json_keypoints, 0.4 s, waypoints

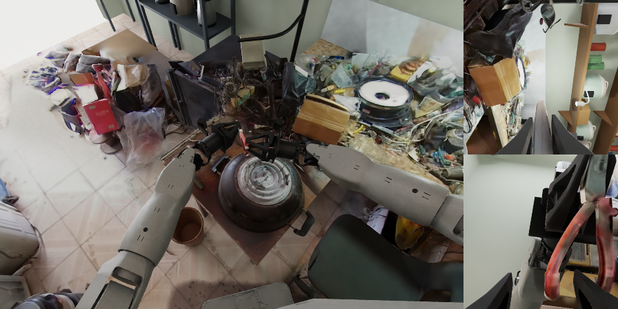R 566 -86 307, 37 93 5, 14 0 -99, 53. L 671 -72 278, 50 -86 -1, 0 -1 100, 17. Base. Head -12 58. Camera 170 46 915, 52 -10 -85, -22 -98 -2
{"right": {"points": [522.1, -197.0, 301.0, 561.1, -85.6, 343.7, 571.6, -85.7, 271.0]}, "left": {"points": [610.9, 32.0, 279.2, 671.2, -71.9, 296.5, 671.3, -71.5, 259.7]}, "base": [0.0, 0.0, 0.000], "head": [-0.211, 1.011]}

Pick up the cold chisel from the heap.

{"right": {"points": [570.3, -307.3, 312.5, 598.8, -184.0, 312.5, 618.2, -214.6, 240.9]}, "left": {"points": [622.4, 107.9, 277.7, 691.9, 18.9, 235.7, 689.3, 27.6, 217.8]}}
